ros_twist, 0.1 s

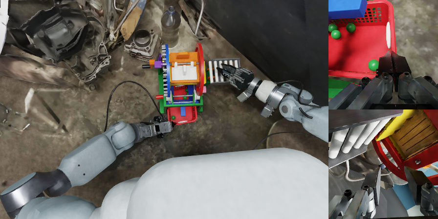R 454 -199 259, 65 72 -24, -56 67 49, 34. L 289 -16 53, 21 -70 -69, -98 -9 -20, 2. Camera 104 48 1194, 22 -2 -98, -9 -100 0

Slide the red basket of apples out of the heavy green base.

right_twist: {linear: {x: 0.000, y: 0.000, z: 0.000}, angular: {x: 0.00, y: 0.00, z: 0.00}}
right_gripper: {position: 0.035}
left_twist: {linear: {x: -0.125, y: 0.005, z: -0.001}, angular: {x: 0.00, y: 0.00, z: 0.00}}
left_gripper: {position: 0.000}
